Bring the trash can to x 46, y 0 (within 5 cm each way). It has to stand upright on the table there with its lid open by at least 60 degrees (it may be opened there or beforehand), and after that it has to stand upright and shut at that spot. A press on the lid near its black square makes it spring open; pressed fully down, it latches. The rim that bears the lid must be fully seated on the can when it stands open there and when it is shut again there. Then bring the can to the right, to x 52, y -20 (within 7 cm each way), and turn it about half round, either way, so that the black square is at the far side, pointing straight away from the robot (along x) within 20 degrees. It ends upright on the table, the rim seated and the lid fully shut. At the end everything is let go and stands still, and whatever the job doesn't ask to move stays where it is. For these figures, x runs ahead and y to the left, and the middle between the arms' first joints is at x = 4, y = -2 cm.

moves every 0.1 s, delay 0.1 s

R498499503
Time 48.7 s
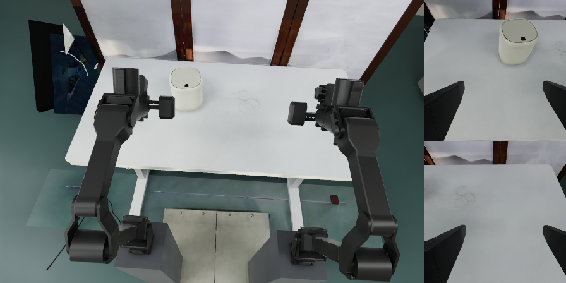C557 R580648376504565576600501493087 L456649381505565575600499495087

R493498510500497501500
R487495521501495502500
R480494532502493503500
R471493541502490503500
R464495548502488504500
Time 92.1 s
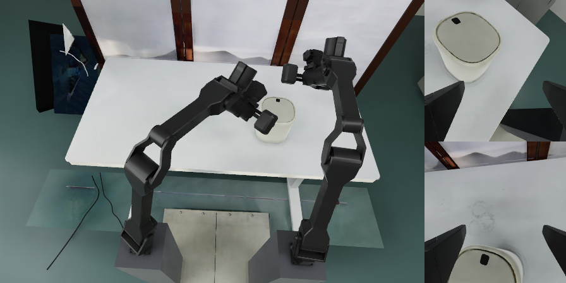C557 R577666426471572563595530510086 L546663378568570521554471421086

hold
hold
hold
hold
hold
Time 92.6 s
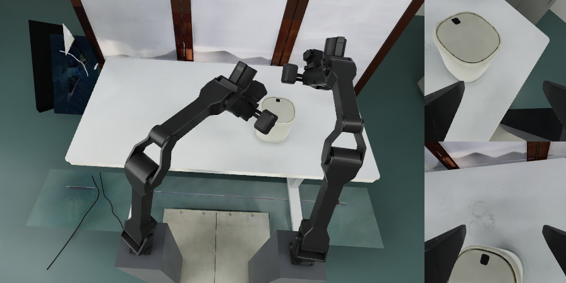C557 R577665426471572563595530510086 L546663378568570521554471421086

hold
hold
hold
hold
hold
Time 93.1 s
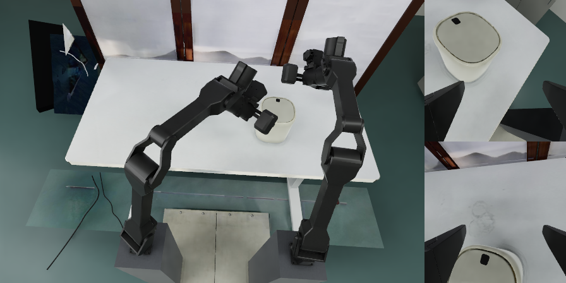C557 R577665426471572563595530510086 L546663378568570521554471421086

hold
hold
hold
hold
hold
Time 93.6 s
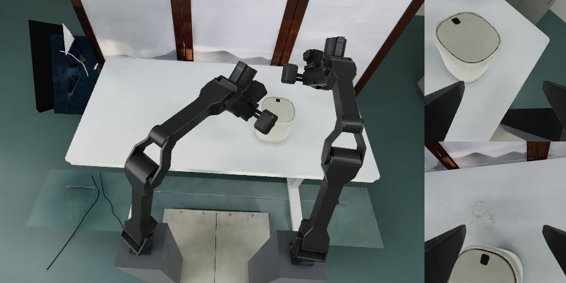C557 R577665426471572563595530510086 L546663378568570521554471421086

done
